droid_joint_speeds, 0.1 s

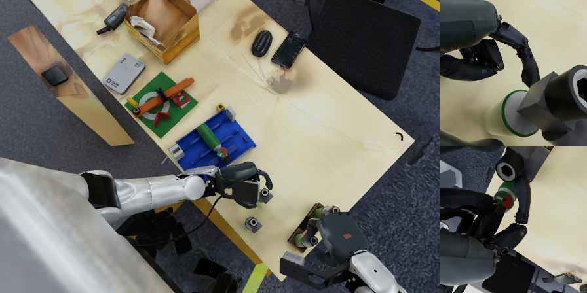R joints -40 -44 62 -100 31 30 -14, 330 -208 139, -10 6 -99, 52 85 0, 19, tips 23 112 126, 3 136 137, -23 94 76, -48 99 82, -69 120 74. L joints -14 -13 -23 -44 -32 4 -20, 345 -46 70, -2 -89 -46, -100 2 -1, 54, tips 19 -60 77, 11 -153 142, -18 -102 65, -33 -120 76, -54 -128 64. Camera 180 -41 901, 23 20 -95, 66 -75 0

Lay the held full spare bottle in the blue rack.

[-0.07, -0.07, -0.10, -0.22, -0.16, 0.22, 0.11, 1.00, 0.000, 0.000, 0.000, 0.000, 0.000, 0.000, 0.000, 0.000, 0.000, 0.000, 0.000, 0.000, 0.000, 0.000, 0.000, 0.19, 0.13, -0.03, -0.59, 0.01, -0.24, 0.28, 0.48, 0.000, 0.000, 0.000, 0.000, 0.000, 0.000, 0.000, 0.000, 0.000, 0.000, 0.000, 0.000, 0.000, 0.000, 0.000]
